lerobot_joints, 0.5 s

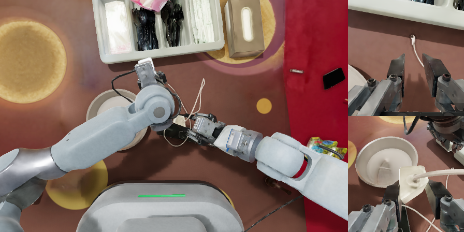R joints -31 18 -49 123 41 -15 -8, 296 -54 282, 28 70 -66, 93 -37 0, 29. L joints 35 -70 34 -93 -95 9 -79, 465 39 165, 45 8 -89, 30 -95 7, 21. Camera 297 -7 926, 2 -5 -100, 0 -100 5
{"right_j1.pos": -31.2, "right_j2.pos": 18.4, "right_j3.pos": -48.9, "right_j4.pos": 123.3, "right_j5.pos": 40.8, "right_j6.pos": -14.5, "right_j7.pos": -8.1, "right_grip.pos": 28, "left_j1.pos": 34.6, "left_j2.pos": -69.7, "left_j3.pos": 33.9, "left_j4.pos": -92.8, "left_j5.pos": -95.2, "left_j6.pos": 8.6, "left_j7.pos": -79.0, "left_grip.pos": 21}

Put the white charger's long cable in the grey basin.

{"right_j1.pos": -31.6, "right_j2.pos": 17.3, "right_j3.pos": -49.3, "right_j4.pos": 123.2, "right_j5.pos": 40.3, "right_j6.pos": -13.4, "right_j7.pos": -8.6, "right_grip.pos": 0, "left_j1.pos": 33.0, "left_j2.pos": -78.0, "left_j3.pos": 37.9, "left_j4.pos": -70.8, "left_j5.pos": -91.1, "left_j6.pos": 8.0, "left_j7.pos": -67.8, "left_grip.pos": 31}
